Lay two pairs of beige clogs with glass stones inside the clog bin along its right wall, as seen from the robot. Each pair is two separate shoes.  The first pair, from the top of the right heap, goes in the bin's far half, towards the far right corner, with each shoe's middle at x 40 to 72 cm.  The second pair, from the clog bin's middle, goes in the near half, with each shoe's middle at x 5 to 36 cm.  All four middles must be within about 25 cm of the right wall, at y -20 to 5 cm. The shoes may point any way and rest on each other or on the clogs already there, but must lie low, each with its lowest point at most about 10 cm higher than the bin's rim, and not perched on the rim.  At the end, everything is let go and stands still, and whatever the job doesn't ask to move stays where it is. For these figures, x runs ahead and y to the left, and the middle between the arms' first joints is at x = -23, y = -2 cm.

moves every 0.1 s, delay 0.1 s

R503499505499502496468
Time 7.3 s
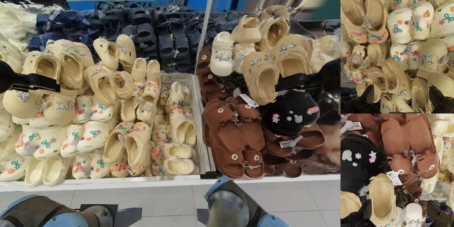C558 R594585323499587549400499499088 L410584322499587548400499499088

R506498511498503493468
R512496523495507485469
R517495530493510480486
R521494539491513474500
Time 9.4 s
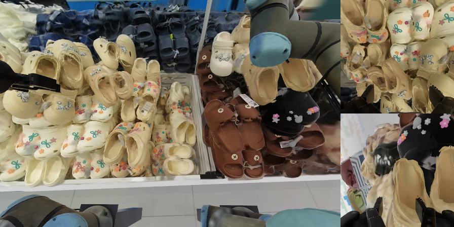C558 R619583358578562510438575523056 L410584322499587548400499499088

R535529505
R528524504
R521518503
R515513503
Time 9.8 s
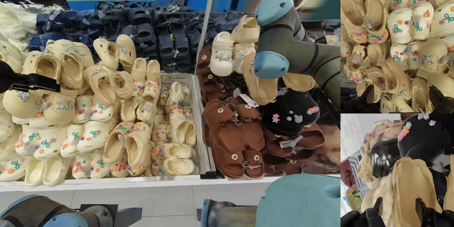C558 R630592360578562510438575523056 L410584322499587548400499499088

R513512502
R508507501
R503504500
R500501501
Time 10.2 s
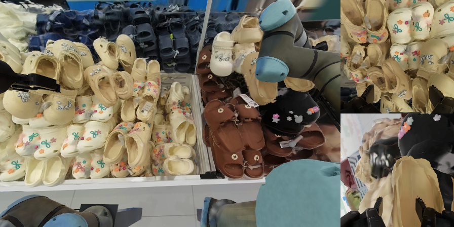C558 R634595360578562510438575523056 L410584322499587548400499499088

hold
hold
hold
hold
R500500500500501501460
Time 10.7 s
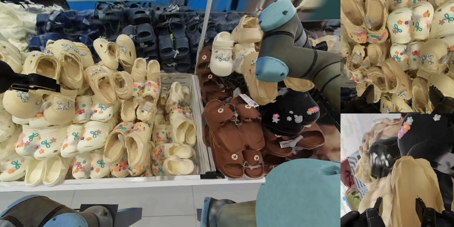C558 R635596360578562510438575523056 L410584322499587548400499499088

R500499500500501500460
R500500500500500500460
R500500500500500500461
R500501500500500500477
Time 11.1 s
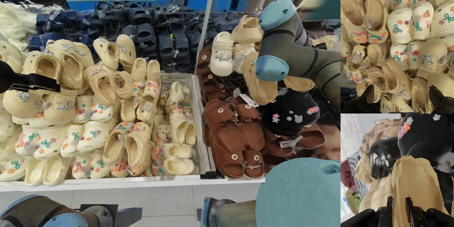C558 R635595360578562510438575523023 L410584322499587548400499499088

R500500500500500500478
R500500500500500500478
R500501499500500500478
R499495498
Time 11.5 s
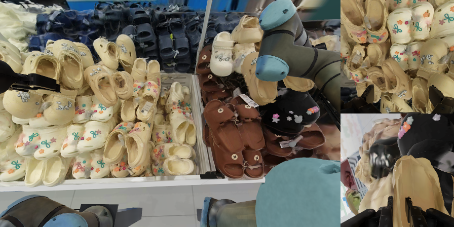C558 R635595360578562510438575524022 L410584322499587548400499499088

R497487497
R494472493
R491461491
R490455490
R490456491
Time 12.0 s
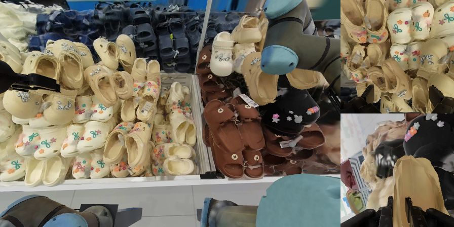C558 R632586358578562509438575523022 L410584322499587548400499499088

R493465492
R495474494
R497487497
R498493498
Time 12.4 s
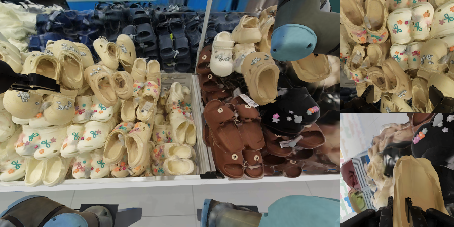C558 R630574356578562510438575523022 L410584322499587548400499499088

R500498499
R500498499
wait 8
R492499503498495503490
R483499506496490506490
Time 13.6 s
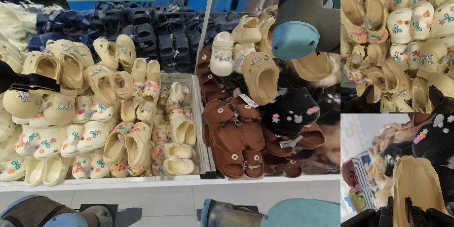C558 R629573355578562510437574523022 L410584322499587548400499499088

R464498512492479512490
R451497515490472516490
R438496520488465521490
R433496521487463523490
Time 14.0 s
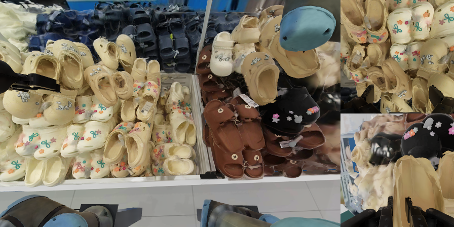C558 R613572361558578524422561491022 L410584322499587548400499499088

R430498524486461522490
R430501526485460519490
R432506529485459513490
R432508530485457508490
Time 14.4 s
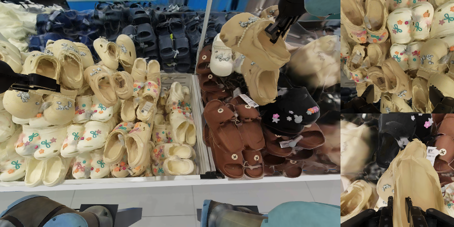C558 R590571369526592529424538447022 L410584322499587548400499499088

R434513533486457502490
R436514535487456498490
R437518536488456494490
R438518536488455493490
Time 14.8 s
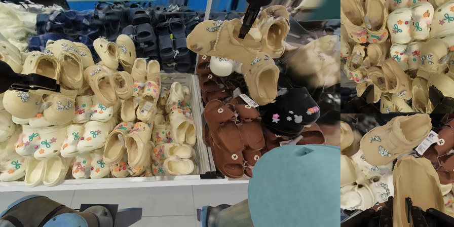C558 R566575381509597522465524409022 L410584322499587548400499499088

R438519536489455492490
R439519537489455492490
R441524536490456492490
R443529536490456491490
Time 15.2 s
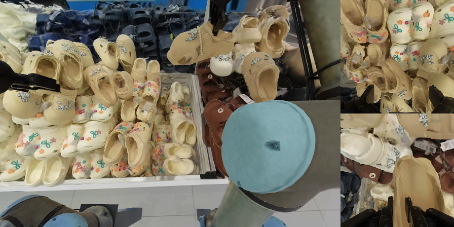C558 R541582396510599512530509405022 L410584322499587548400499499088

R449539535493458491490
R452546534495459491490
R462555531498463492490
R467559529500466492490
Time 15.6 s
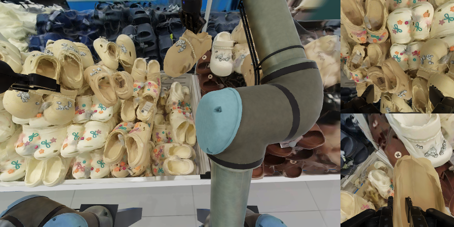C558 R523598409515598512574497433022 L410584322499587548400499499088

R474565526502470493490
R475568525502471494490
R481570521503474494490
R484572518503477495490
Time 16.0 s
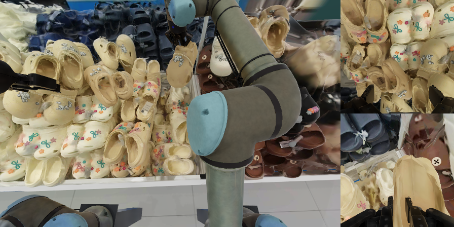C558 R515621419517596521593492465022 L410584322499587548400499499088

R490574511503483496490
R494575508503488497490
R499576502503493498490
R503575499504496499490
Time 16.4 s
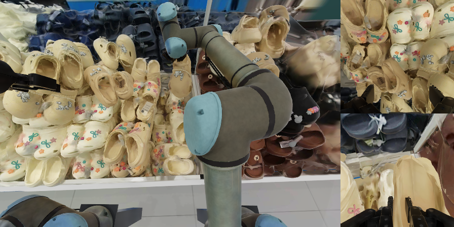C558 R512648422517594529598489481022 L410584322499587548400499499088

R505574497504498499490
R508573497504499499490
R507562498503499499490
R507550498503499500490
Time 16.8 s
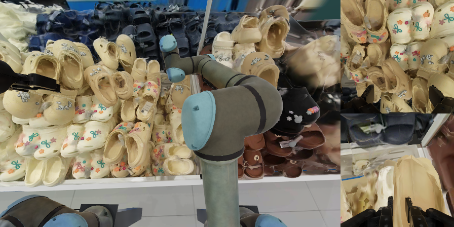C558 R514670421517592534598489482022 L410584322499587548400499499088

R505534499
R505526499
R503520499500500499490
R503519499
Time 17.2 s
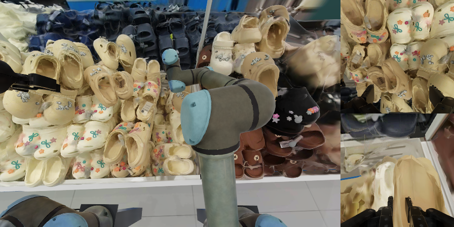C558 R516683421517591537598489483022 L410584322499587548400499499088

R502513498
R500507498
R500504499
R499503499
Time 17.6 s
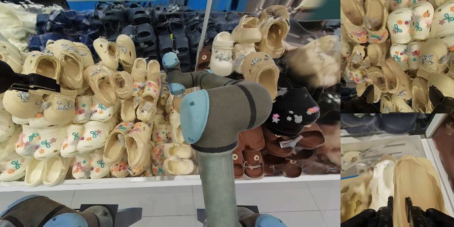C558 R516685421517591537598488483022 L410584322499587548400499499088

R499503499
R499502499
R500502499
R500502499
R500502499500500500527
R500501499500500500527
R500501500500500500527
R500501500500500500518
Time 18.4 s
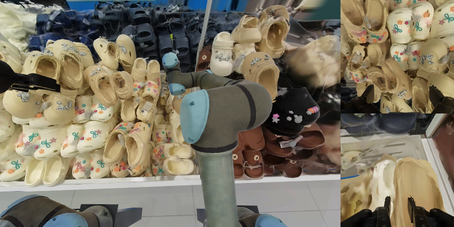C558 R516685421517591537598488483037 L410584322499587548400499499088

R500501500500500500505
hold
hold
R498492495
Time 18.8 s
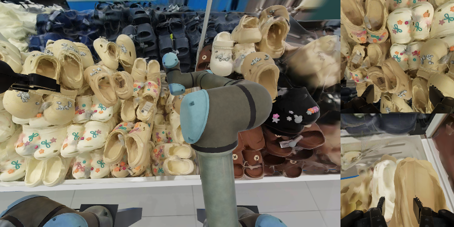C558 R516685421517591537598488483049 L410584322499587548400499499088

R496483492
R493460484500501500500
R491445481499501500500
R492430480497503501500
R494425484495505501500
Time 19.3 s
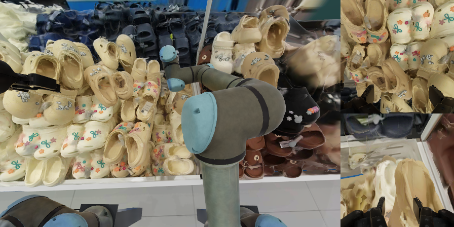C558 R514671415518592536598488482049 L410584322499587548400499499088

R497420489494508501500
R499420491492510501500
R506421489492517504508
R511422485493522506508
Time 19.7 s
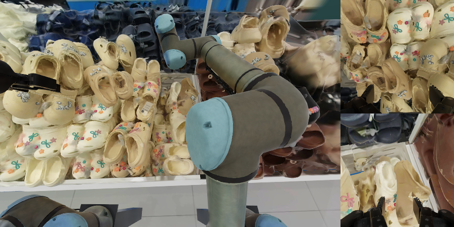C558 R513639411520595524595488470049 L410584322499587548400499499088

R521426478494532509507
R526429474495537511500
R531432470496544513500
R532433469496545513500
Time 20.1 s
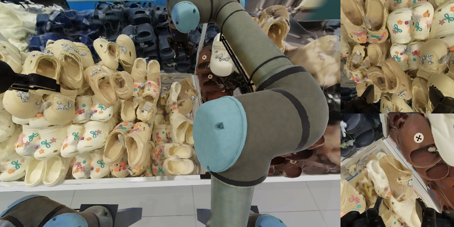C558 R522612401514599509573496432056 L410584322499587548400499499088

R537438467498547513500
R541443466500548513500
R549455465505550511500
R554464465508550509500
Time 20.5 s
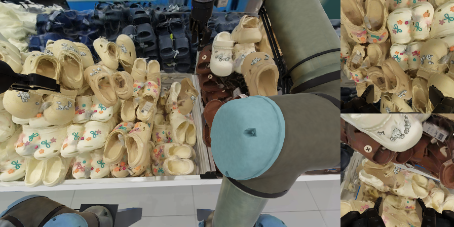C558 R536591389501600504519504402056 L410584322499587548400499499088

R560475466511550506500
R562481466513550505500
R564486466513550504500
R564485466513550503500
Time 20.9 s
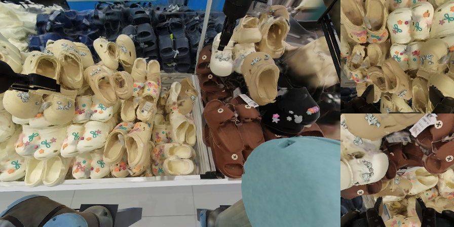C558 R556585378501599517463516408056 L410584322499587548400499499088

R564485466513550503500
R564485466513550503500
R566492466514549503500
R567499467513548502500
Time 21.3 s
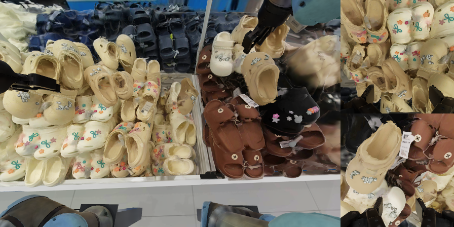C558 R583579364514594531412526460056 L410584322499587548400499499088

R562516472511540499500
R557528477508533497500
R541530484505522496500
R529522488504516497500
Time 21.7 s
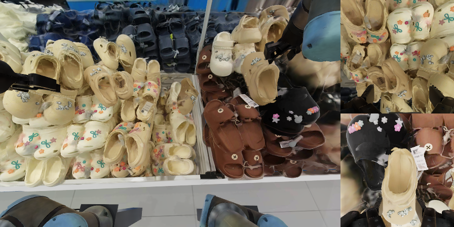C558 R602586356530590532405530502056 L410584322499587548400499499088

R513510495502507499500
R506504498
hold
hold
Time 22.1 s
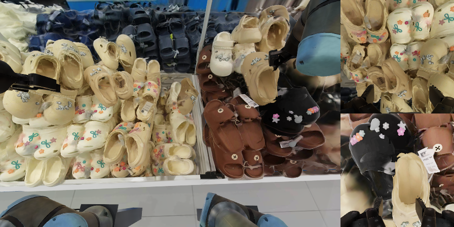C558 R607590354534589531406532512056 L410584322499587548400499499088

hold
R503507502
R505514504
R510528509
R513536512
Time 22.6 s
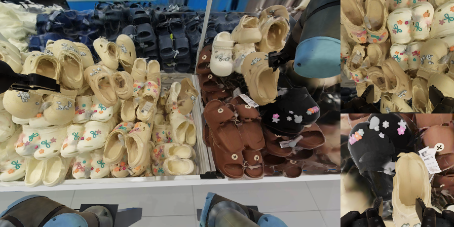C558 R609594355534589531406532512056 L410584322499587548400499499088

R516543514
R516542514499500500500
R513535511
R509527508
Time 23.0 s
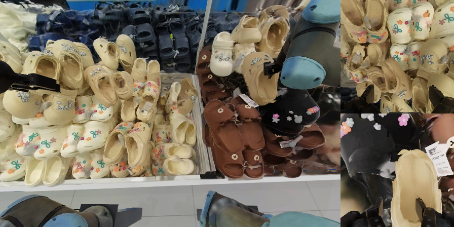C558 R614607360534589531406532512056 L410584322499587548400499499088

R506519505
R506516505
R504510503
R501505501
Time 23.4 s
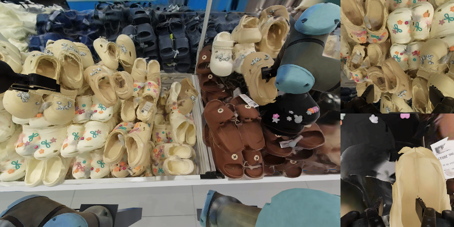C558 R616614362534589530406532512056 L410584322499587548400499499088

hold
hold
hold
R500501500499500500460
R500501500499500500460
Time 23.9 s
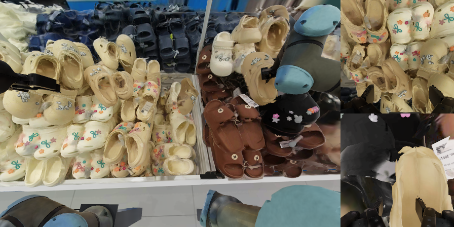C558 R616614362534589530406532512055 L410584322499587548400499499088

R500500500500500500460
R500501500500501500461
R500501500500501501477
R500500500500500500482
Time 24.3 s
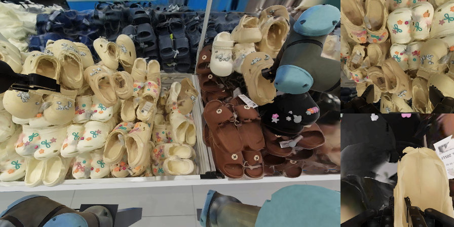C558 R616614362534589530406532512018 L410584322499587548400499499088

R500500500500500500483
R500500500500500500483
R500495498
R499489497
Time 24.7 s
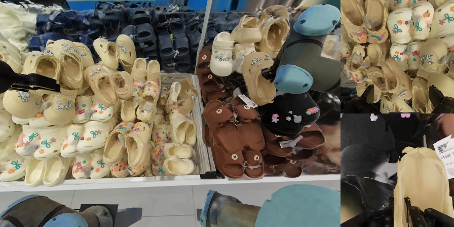C558 R616614362534589530406531512018 L410584322499587548400499499088

R497477495
R496468494
R495460491
R495457490
